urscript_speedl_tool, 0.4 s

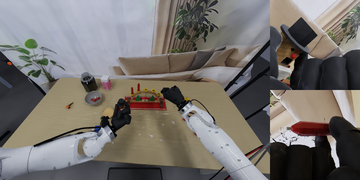R 210 497 446, -15 64 75, 51 70 -50, 13, tips 14 -137 198, 21 -147 185, -4 -128 129, 4 -129 100, 23 -132 101. L -81 499 341, -22 -7 97, 97 -3 22, 33, tips -18 137 197, -5 174 189, -21 138 96, -6 135 87, 10 128 81. Camera 708, -1 74 68, 100 1 0

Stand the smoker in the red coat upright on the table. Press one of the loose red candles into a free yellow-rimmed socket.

speedl(in_tool([-0.041, -0.058, 0.021, -0.15, 0.01, -0.41]), a=5) # right
rq_move(255) # right
set_thumb([0.000, 0.000, 0.000]) # right
set_index([0.000, 0.000, 0.000]) # right
set_middle([0.000, 0.000, 0.000]) # right
set_ring([0.000, 0.000, 0.000]) # right
set_little([0.000, 0.000, 0.000]) # right
speedl(in_tool([-0.079, 0.108, -0.016, -0.36, 0.00, -0.03]), a=5) # left
rq_move(255) # left
set_thumb([0.000, 0.000, 0.000]) # left
set_index([0.000, 0.000, 0.000]) # left
set_middle([0.000, 0.000, 0.000]) # left
set_ring([0.000, 0.000, 0.000]) # left
set_little([0.000, 0.000, 0.000]) # left
